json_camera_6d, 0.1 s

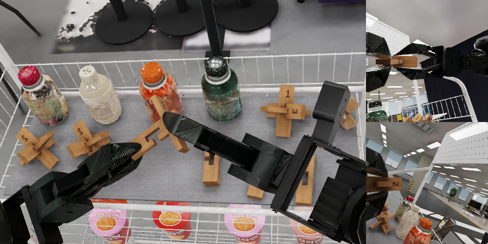R -13 -1 682, -81 -38 45, 41 20 89, 24. L -70 40 700, 80 -54 -25, 42 21 88, 8. Camera 733, -19 -58 -79
{"right": {"position": [-0.013, -0.001, 0.682], "rotation": [0.428, -0.904, 0.004, 0.407, 0.196, 0.892], "gripper": 0.024}, "left": {"position": [-0.070, 0.040, 0.700], "rotation": [0.428, 0.812, -0.396, 0.415, 0.213, 0.884], "gripper": 0.008}}

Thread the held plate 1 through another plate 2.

{"right": {"position": [-0.020, 0.006, 0.683], "rotation": [0.424, -0.905, 0.008, 0.404, 0.197, 0.893], "gripper": 0.000}, "left": {"position": [-0.071, 0.039, 0.701], "rotation": [0.431, 0.811, -0.395, 0.412, 0.213, 0.886], "gripper": 0.000}}
